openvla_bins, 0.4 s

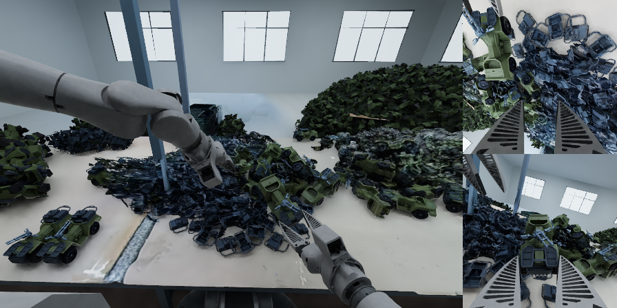R 196 210 590, -21 -25 95, 92 -38 10, 72. L -26 72 643, 28 43 86, -90 43 8, 62. Base. Camera 605, 0 -89 -46

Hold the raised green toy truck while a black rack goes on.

90 129 134 133 123 116 66 152 139 118 116 116 117 135 128 128 128
